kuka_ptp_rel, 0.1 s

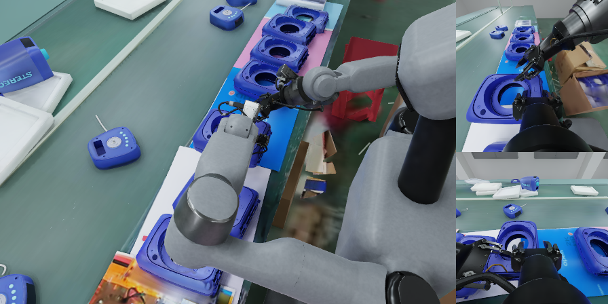R joints -149 10 114 134 112 -32 40, 454 -346 160, 73 1 -68, 1 -100 0, 65. L joints 132 84 -97 -94 -100 26 10, 385 -282 136, -1 -67 -74, -100 0 1, 49. Camera 193 468 985, 23 -60 -77, -93 -37 0

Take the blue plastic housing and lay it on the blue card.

R: PTP_REL {A1 -0.22, A2 -0.52, A3 -0.32, A4 -0.56, A5 -0.44, A6 0.42, A7 -0.26}
R: GRIP(63.6)
L: GRIP(7.0)
